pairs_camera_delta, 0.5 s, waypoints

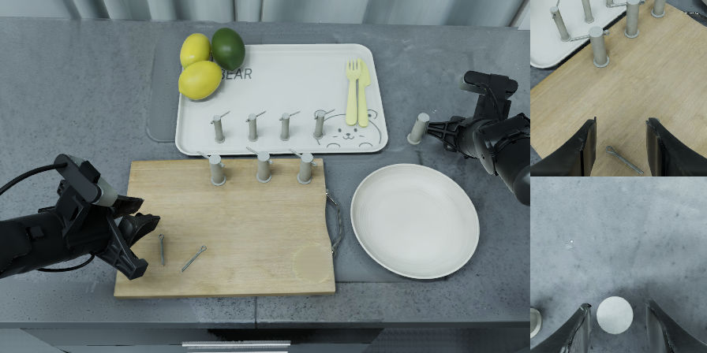R 337 -70 811, 17 -13 98, 97 20 -14, 35. L -160 50 628, 54 -11 84, 70 61 -36, 29. Camera 705, -1 -51 -86

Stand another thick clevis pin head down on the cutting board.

R: position x=-1 y=-5 z=-1 rotation rx=+0.6 ry=+0.0 rz=+0.1 grip=+1 | L: position x=+0 y=-1 z=+0 rotation rx=+0.0 ry=+0.2 rz=+0.2 grip=+1
